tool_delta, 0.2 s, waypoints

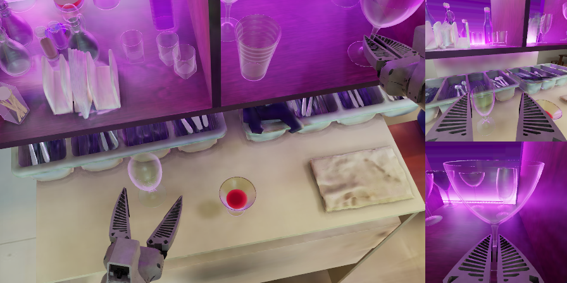R 317 644 613, -23 39 89, 97 0 25, 9. L -120 794 337, 14 24 96, 99 2 -14, 102. Camera 985, 0 86 51, 100 0 0

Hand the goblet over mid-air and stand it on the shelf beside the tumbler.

R497503519499501500491 L476468491504498497501
